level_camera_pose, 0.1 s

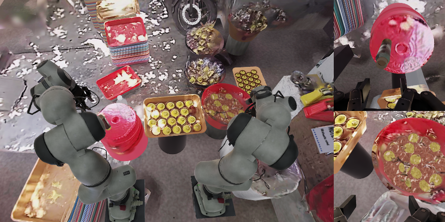R 488 1076 606, -30 89 34, 85 9 52, 87. L -471 986 626, 32 94 -4, 15 -1 99, 56. Camera 1715, 0 86 51, 100 0 0
R622769402470589534585509552087 L382747406532594496515499599056

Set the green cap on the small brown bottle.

R635769393480592533591504542088 L379747405536593496511500599057
